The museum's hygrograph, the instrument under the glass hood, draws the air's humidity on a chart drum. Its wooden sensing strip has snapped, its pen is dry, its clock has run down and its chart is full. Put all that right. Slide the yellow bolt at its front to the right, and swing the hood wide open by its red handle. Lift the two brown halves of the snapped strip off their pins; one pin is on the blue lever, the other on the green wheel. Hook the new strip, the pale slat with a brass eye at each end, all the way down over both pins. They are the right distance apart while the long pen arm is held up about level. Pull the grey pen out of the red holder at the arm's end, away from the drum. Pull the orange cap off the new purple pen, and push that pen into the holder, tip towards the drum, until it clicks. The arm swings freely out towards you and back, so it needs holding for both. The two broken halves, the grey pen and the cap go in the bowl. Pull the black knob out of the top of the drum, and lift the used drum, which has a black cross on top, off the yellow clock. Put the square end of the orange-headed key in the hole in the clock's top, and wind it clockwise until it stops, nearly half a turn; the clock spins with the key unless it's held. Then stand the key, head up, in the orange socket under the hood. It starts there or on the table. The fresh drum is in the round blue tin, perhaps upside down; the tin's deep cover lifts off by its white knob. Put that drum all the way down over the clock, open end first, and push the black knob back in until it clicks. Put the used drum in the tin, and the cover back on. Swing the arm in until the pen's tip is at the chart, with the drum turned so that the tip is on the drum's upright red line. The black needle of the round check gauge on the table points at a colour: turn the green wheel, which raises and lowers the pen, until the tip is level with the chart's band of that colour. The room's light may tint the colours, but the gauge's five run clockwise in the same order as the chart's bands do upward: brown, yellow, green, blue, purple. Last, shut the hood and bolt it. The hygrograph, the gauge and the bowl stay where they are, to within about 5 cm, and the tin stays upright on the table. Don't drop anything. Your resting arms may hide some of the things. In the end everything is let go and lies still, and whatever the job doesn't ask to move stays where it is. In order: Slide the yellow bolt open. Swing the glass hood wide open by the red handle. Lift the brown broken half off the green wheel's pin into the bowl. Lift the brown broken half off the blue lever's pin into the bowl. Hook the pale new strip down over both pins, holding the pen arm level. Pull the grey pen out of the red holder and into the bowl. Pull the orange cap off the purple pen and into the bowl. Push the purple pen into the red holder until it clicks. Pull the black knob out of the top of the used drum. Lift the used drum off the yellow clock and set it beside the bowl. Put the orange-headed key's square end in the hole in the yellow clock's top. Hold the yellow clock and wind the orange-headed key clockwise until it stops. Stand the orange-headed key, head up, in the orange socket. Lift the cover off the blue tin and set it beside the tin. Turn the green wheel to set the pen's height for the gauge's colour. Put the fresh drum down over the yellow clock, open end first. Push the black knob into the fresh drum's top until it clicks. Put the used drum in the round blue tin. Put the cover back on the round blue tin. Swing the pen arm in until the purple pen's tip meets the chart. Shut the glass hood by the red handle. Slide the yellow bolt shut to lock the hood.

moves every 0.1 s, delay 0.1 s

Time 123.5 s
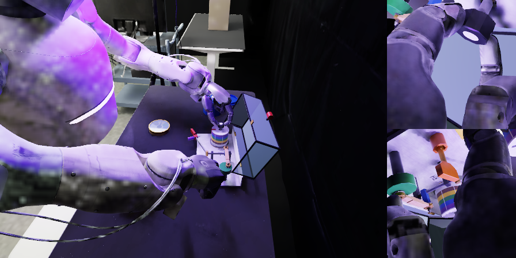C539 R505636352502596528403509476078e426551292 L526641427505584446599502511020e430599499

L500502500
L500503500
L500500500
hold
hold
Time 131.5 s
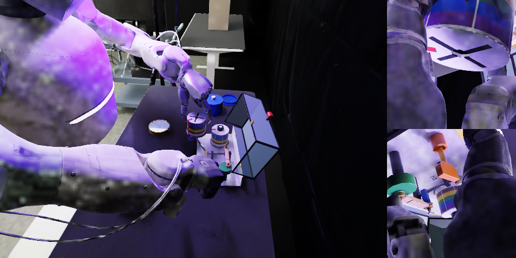C539 R505636352502596528403509476078e426551292 L506627423504597475597490480065e431586510

L532497556503492500490e496476517
L532497556503491500490
L531496555503491500490
L531496555503491500490
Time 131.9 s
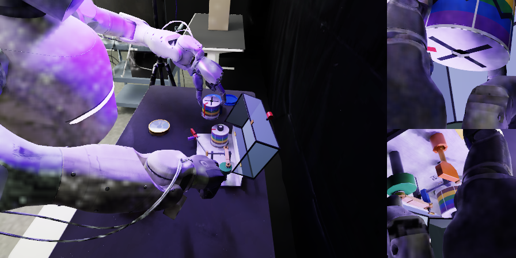C539 R505636352502596528403509476078e426551292 L520625448507598481599491492065e429578516

L531497555503491499490
L531497555503491499490
L531496555503491500490
L531497555503491500490
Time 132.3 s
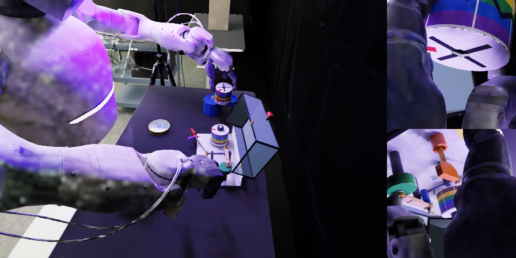C539 R505636352502596528403509476078e426551292 L533624473510599486599491506065e431575516

L529501554503492500490e511492496
L528504554503492500490e514493494
L520516553503492499490
L512530549502492499490
